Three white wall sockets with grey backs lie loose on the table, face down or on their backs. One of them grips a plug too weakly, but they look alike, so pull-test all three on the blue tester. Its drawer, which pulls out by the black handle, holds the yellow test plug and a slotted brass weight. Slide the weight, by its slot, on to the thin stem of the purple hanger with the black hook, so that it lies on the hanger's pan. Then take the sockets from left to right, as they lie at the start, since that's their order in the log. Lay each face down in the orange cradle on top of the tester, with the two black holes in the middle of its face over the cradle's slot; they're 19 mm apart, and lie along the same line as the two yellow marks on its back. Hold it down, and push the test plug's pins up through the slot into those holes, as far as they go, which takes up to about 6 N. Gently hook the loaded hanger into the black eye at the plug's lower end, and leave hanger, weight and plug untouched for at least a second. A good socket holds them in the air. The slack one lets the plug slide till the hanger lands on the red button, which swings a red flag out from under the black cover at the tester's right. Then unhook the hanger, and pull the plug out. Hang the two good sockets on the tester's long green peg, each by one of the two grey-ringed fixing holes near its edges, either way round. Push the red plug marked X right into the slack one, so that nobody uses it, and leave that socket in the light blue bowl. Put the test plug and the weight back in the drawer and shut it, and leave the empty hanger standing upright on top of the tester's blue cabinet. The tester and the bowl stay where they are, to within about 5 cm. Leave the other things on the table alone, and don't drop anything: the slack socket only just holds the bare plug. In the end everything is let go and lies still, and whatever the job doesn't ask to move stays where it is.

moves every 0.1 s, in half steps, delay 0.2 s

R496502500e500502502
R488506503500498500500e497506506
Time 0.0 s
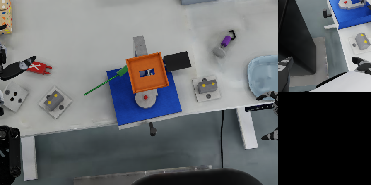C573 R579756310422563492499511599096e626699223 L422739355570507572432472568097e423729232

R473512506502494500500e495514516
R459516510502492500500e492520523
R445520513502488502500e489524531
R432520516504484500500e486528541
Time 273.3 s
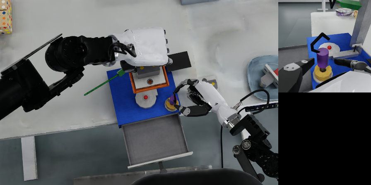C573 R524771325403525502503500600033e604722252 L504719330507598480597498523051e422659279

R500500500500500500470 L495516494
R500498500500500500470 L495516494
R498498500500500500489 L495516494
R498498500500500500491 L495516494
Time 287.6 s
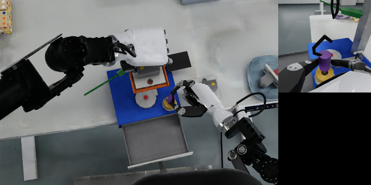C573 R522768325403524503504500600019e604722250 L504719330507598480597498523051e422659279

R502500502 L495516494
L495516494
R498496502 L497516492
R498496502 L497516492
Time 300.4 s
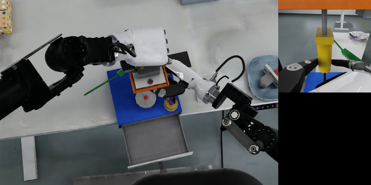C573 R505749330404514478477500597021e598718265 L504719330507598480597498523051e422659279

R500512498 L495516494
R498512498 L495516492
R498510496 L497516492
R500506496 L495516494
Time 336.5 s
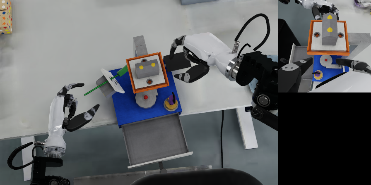C573 R520721332429568481474500597039e611667276 L466759324581490558442500581065e426730211

R514516497500498498500
R512512497
R512512497
R512512497
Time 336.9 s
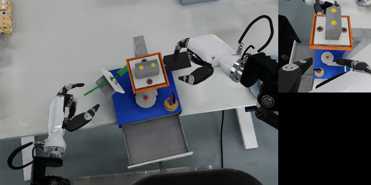C573 R523723331430569480472499596039e612667275 L466759324581490558442500581065e426730211

R510512497500498500500
R510510497
R510510499
R510508499498500498500
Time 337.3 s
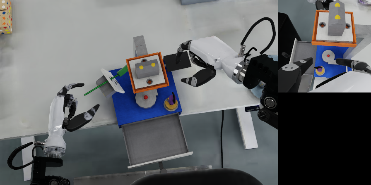C573 R524725330430569480471499596039e613668274 L466759324581490558442500581065e426730211

R508508499
R510508499
R510510499500498500500
R510510497
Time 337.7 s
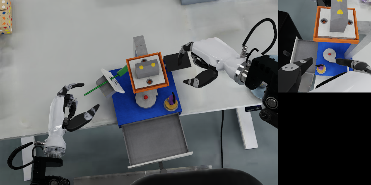C573 R526726330431569479471500596039e614668274 L466759324581490558442500581065e426730211

R510510499
R508510499500500498500
R508510497
R506506499
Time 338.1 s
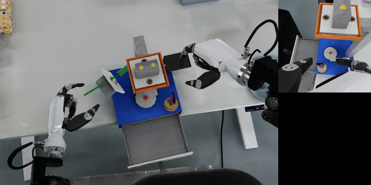C573 R527728329431569478469500595039e615668273 L466759324581490558442500581065e426730211

R504504498
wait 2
R505506506500500498500e498502502
R512520523505500492500e493510507
R522540544509502485500e486520517
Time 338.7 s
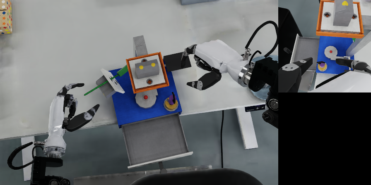C573 R528728329432570479469499595039e615669273 L466759324581490558442500581065e426730211

R529560559512502479500e478530522
R540576572512504473500e471540528
R550590577513504467500e465548529
R558602577513504461500e461556529
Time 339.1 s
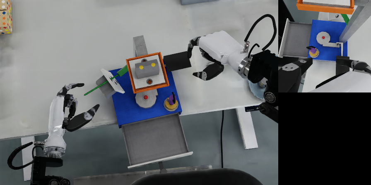C573 R535739342443581487470494595039e611674277 L466759324581490558442500581066e426730211

R564608572514506459500e456562524
R569612560512506457500e454564520
R574612549508506455500e453566514
R573606534506504456500e453564510
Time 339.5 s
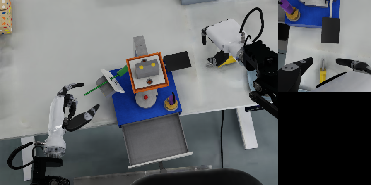C573 R550759358470595499471492596039e603685281 L466759324581490558442500581066e426730211

R571598520501504460500e455560504
R564584508501504464500e460552501
R552568501501502470500e466544497
R539550495498502476500e474534496
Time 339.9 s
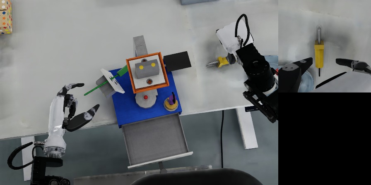C573 R565777364500600504472496596039e595696283 L466759324581490558442500581066e426730211

R523532494497502486500e482520496
R506516497e492508499
R502504498
hold
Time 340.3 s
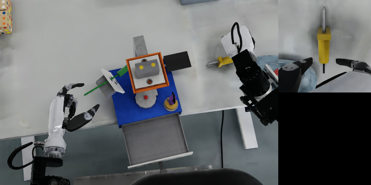C573 R571784364512599503473500596039e591701282 L466759324581490558442500581066e426730211

hold
hold
hold
L502482502503512512500
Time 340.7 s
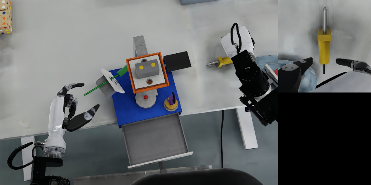C573 R570784364512599503473500596039e591701282 L466759324581490558442500581066e424729212

L506464505508524523500
L505454510512528527500
L507456511510526527500
L509456511510526529500
L511454511510528529500
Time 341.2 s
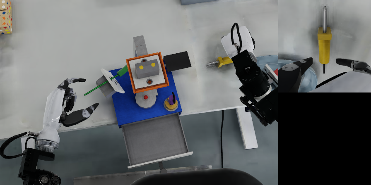C573 R571784364512599503473500596039e591701282 L467752325589500545456488589066e418726215

L511454511510528529500
L511454513512528527500
L513456513512526527500
L515456513510526529500
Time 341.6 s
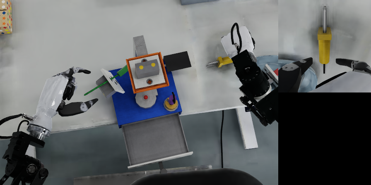C573 R571784364512599503473500596039e591701282 L469743327595518525480474595066e408720223

L519456514510526529500
L521456516512528529500
L523458516512528527500
L523458518512526527500
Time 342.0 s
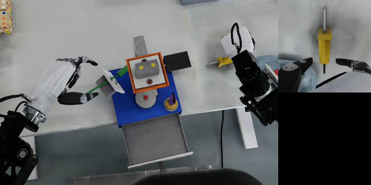C573 R571784364512599503473500596039e591701282 L473735330593536508505467594066e403714232

L525460518510526529500
L527460516510526529500
L529462517512526527500
L531466517512528527500
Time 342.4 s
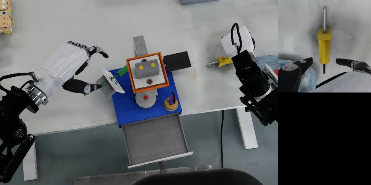C573 R571784364512599503473500596039e591701282 L477728332585552495527465590066e402708242

L535470515510528527500
L537470513510526527500
L537472511512526527500
L535474511512528527500
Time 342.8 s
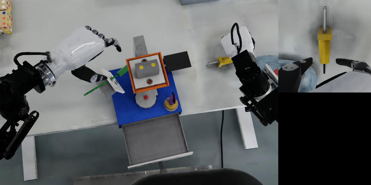C573 R571784364512599503473500596039e591701282 L485722335569570483553467578066e404700256

L535478509510528525500
L536478507510528525500
L534480503512528527500
L532482503512528527500
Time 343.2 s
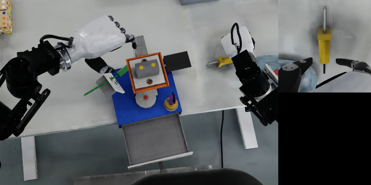C573 R571784364512599503473500596039e591701282 L492718336550583476573474563066e409692267

L530484501512528525500
L528486498510526523500
L518490500507516515500
L514490499507516513500
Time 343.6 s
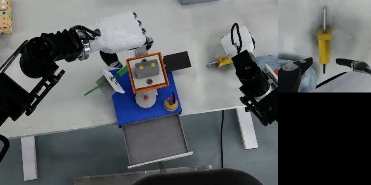C573 R571784364512599503473500596039e591701282 L498716336529592475588485545066e415684275

L512494497507518515500
L516490497507518515500
L510494501505510508500e511462509
L510494499505510508500e509458507
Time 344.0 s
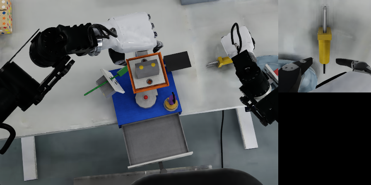C573 R571784364512599503473500596040e591701282 L500715335517595476594492534066e420677279

L506494501507512515500
L512490495509518515500
L510494497507514511500
L506496501503506506500
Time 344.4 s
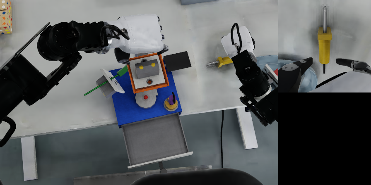C573 R571784364512599503473500596040e591701282 L502714334507597479597498525066e423671280

Le502482500
Le500486498
L496498504
hold
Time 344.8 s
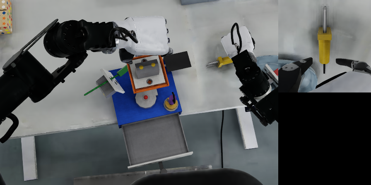C573 R571784364512599503473500596040e591701282 L504713334504598479598500522066e425669281

hold
hold
hold
R502512502500500500496 L501510492
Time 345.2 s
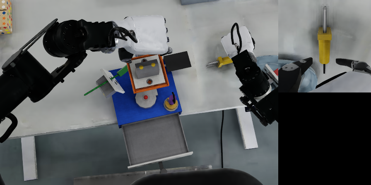C573 R571784364512599503473500596040e591701282 L503713334504598480597501522066e424668281

R506522503 L503520486
R502526500 L504522482
R500526502500502502500 L504522482
R500526502 L504524482e488496495
R500524502 L502524482e490492495
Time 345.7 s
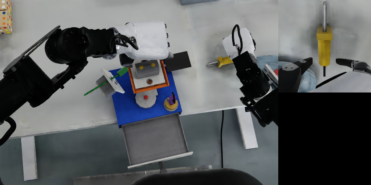C573 R573788365512599503474500597040e587704282 L504717332504598481597500522066e423669280

R496514500 L499512492
R496504500
R496500500500500500469 L500500500500500498467
R498500502500500500469 L500500500500500498467
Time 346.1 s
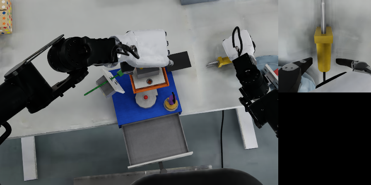C573 R573791365511599503474500597040e584706282 L504720330504598480597501523066e422669280

R496500502500498500491 L500500500498498500486
R496500500500498500491 L500500500498498500489
R498500500500500500491 L500500500500500500489
L500500500500500500489
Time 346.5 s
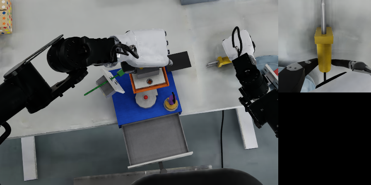C573 R573791365512599503474500597020e584706282 L504720330505598480597500523051e421669280

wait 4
R496488498500500502490 L500504498
R492476495500500504490 L498506496
R494468499499500506490 L496510496
R498466502499500506490 L497512494
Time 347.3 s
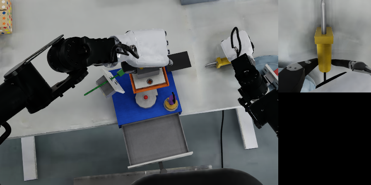C573 R571791364511599502474501597020e586705282 L504720330505598480597500523051e421669280

R498466502 L497516494
R500474502502500504490 L495516492e498488498
R492478497499500508490 L497516494e498486498
R487478493497500512490 L495516494
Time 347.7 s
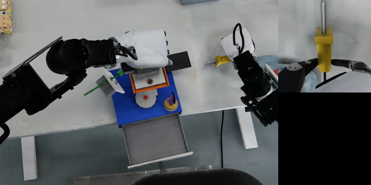C573 R570785363507600501474501597020e591702282 L504719330506598481597498523051e421669279

R484474495497500512490 L495516494
R486474495497500512490 L495516494
R485474493497498514490 L495516494
R488480495497498510490 L495516494
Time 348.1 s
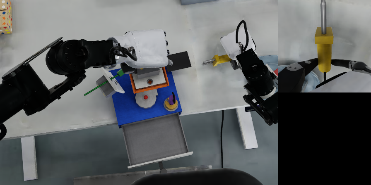C573 R567781361499600499474501597020e595699281 L504720330506598481597498523051e420668279

R490480495499500510490 L495516494
R483478492499500514490 L495516494e502488500
R485476491497500516490 L495516494e502486500
R485480491495500516490 L495516494
